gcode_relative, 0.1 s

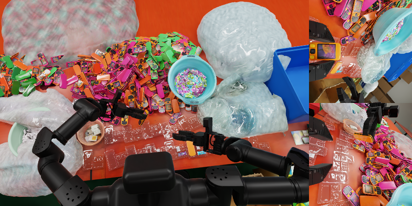R 297 -166 183, 40 73 -55, 34 -68 -65, 58. L 432 11 188, -10 -86 -50, -75 -26 60, 44. Camera 28 -31 1261, 40 -2 -92, -10 -99 -2

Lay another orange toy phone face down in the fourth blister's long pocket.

T1 G91 G1 X8.6 Y11.0 Z12.2 A5.4 B-3.3 C0.7 S58.8
T2 G91 G1 X-5.3 Y-3.6 Z12.2 A-6.2 B2.5 C-1.2 S0.0
